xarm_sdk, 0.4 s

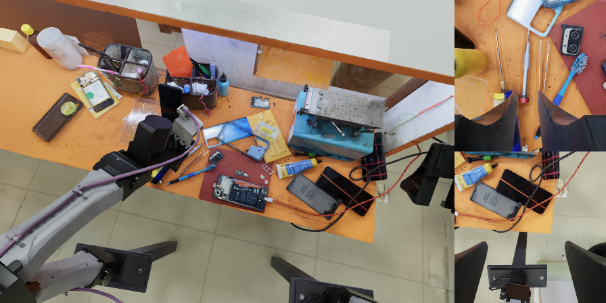R 275 -356 326, 51 0 -86, -1 -100 0, 87. L 339 157 93, 55 -34 -76, -56 -83 -4, 22. Camera 154 1 774, 28 4 -96, 15 -99 0
right.set_servo_cartesian([274.7, -356.0, 326.5, -179.8, -30.8, -0.8])
right.set_gripper_position(850)
left.set_servo_cartesian([338.5, 156.9, 92.8, -177.3, -40.4, -35.6])
left.set_gripper_position(215)

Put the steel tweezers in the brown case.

right.set_servo_cartesian([274.8, -356.0, 326.6, -179.7, -30.8, -0.8])
left.set_servo_cartesian([339.2, 143.7, 61.1, -178.3, -36.2, -37.8])
left.set_gripper_position(207)
